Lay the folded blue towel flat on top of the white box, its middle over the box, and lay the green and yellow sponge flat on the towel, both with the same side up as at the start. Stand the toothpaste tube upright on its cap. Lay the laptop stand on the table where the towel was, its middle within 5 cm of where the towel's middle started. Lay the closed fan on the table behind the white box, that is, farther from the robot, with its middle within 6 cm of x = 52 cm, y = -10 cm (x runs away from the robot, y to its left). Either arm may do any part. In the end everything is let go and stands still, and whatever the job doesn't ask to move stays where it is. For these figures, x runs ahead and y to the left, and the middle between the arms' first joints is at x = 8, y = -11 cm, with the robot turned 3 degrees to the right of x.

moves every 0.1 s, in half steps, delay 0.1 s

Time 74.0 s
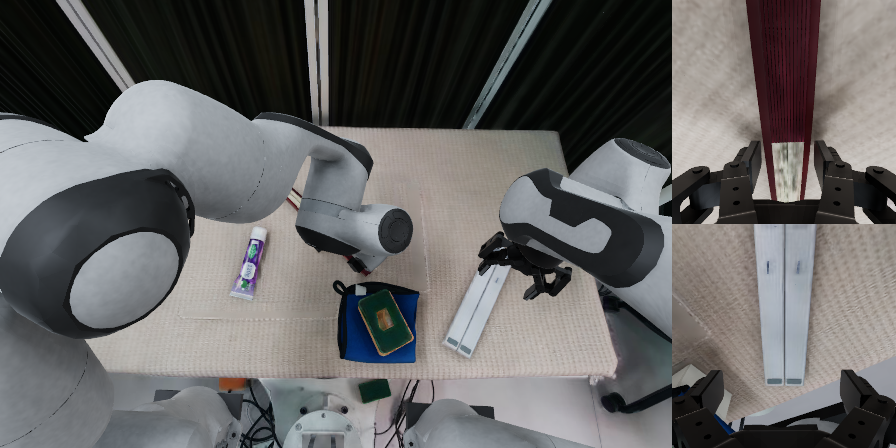C568 R577683292481594471585501447085e555546226 L491711335466587536427500432046e443566283

L505464506501502502512
L504434505
L491396504502496499500
L478366501499492496500
L451332504496482491500
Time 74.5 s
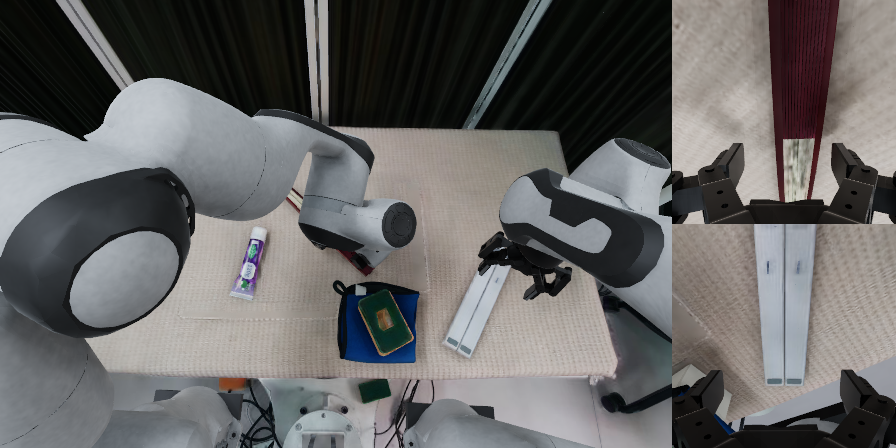C568 R577683292481594471585501447085e555546226 L493706337467588534429500430064e442563278

L424312501494476485500
L401308500494470482500
L387310498498468480500
L367330497498466480500
L360350498499466478500
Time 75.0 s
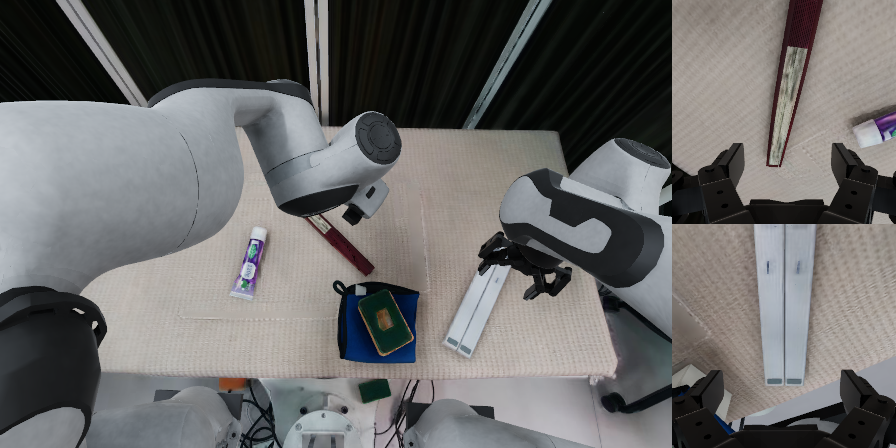C568 R577683292481594471585501447085e555546226 L484678341472594521443501418064e438551257

R474494504505498496500 L341386502499464478507
R445486510509496496500 L326418505496462478507
R398476519517492493500 L320456507492462476511
R357464524523492488500 L321482511490462475505
R331460526527492486500 L326498512490464475509
